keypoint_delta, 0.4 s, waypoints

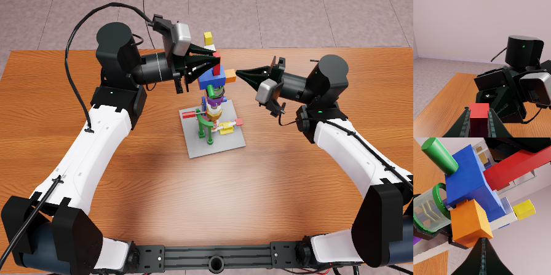R 83 468 352, -95 -2 30, 16 -87 46, 0. L 16 399 337, 98 0 21, 21 0 -98, 13. Camera 795, 1 93 38, 100 -1 0

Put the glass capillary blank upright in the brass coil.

R495503495499500494498500495 L501522505497503512503505485
